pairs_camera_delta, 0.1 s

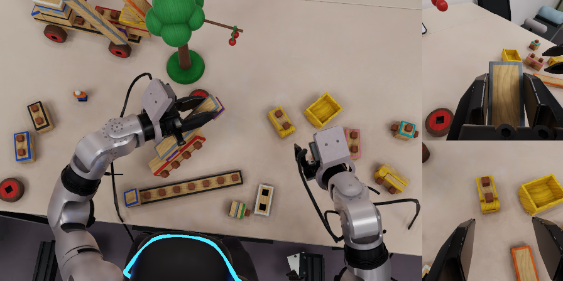R 198 5 837, -22 -56 80, 95 -32 4, 52. L -9 -63 771, 88 -33 33, 46 76 -45, 31. Camera 917, 0 -27 -96

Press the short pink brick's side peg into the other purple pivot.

R: position x=+35 y=+11 z=+9 rotation rx=-10.6 ry=+2.2 rz=+6.6 grip=+1 | L: position x=+0 y=+0 z=+0 rotation rx=+0.0 ry=+0.0 rz=+0.1 grip=-31
